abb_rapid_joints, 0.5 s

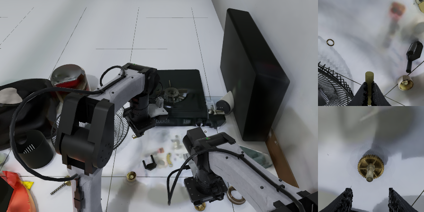R joints 25 70 43 -66 0 4, 145 -116 63, -5 -3 -100, 34 -94 1, 39. L joints -16 110 92 -75 -2 36, 339 94 104, -3 6 -100, -79 -61 -1, 6. Camera -146 -12 745, 70 5 -72, 8 -100 0
T_ROB_R: MoveAbsJ [24.6,69.6,42.6,-66.2,0.4,4.0], vmax, fine, tool0;
T_ROB_R: g_MoveTo 39.4;
T_ROB_L: MoveAbsJ [-15.6,109.9,92.2,-74.7,-2.3,36.0], vmax, fine, tool0;
T_ROB_L: g_MoveTo 6.5;

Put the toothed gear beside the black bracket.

T_ROB_R: MoveAbsJ [23.8,66.7,42.4,-65.4,0.2,3.0], vmax, fine, tool0;
T_ROB_R: g_MoveTo 40.4;
T_ROB_L: MoveAbsJ [-15.6,110.5,80.4,-59.8,-0.2,20.5], vmax, fine, tool0;
T_ROB_L: g_MoveTo 0.0;
